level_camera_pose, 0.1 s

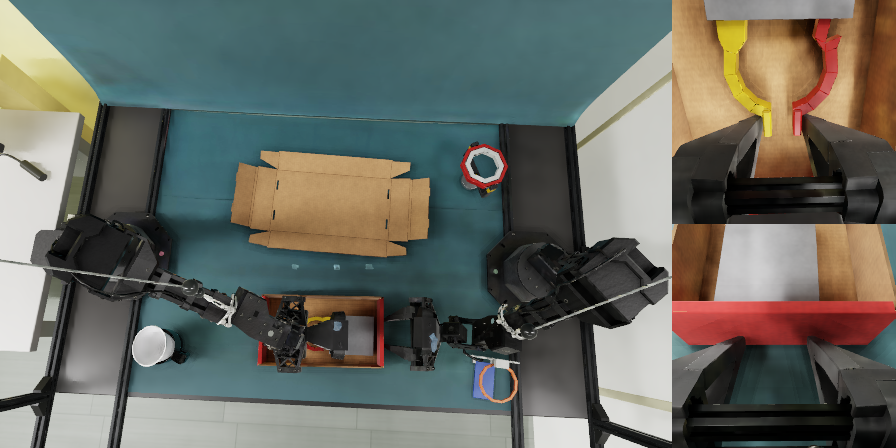R 121 1002 -1, -82 57 1, 2 1 100, 47. L -82 1000 -2, 9 100 0, -4 0 -100, 28. Camera 1026, 0 97 24, 100 0 0
R530751250418557501502501600047 L479750250509600500496500400028

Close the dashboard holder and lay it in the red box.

R530751250418557501502500600048 L485750250506600500496500400000
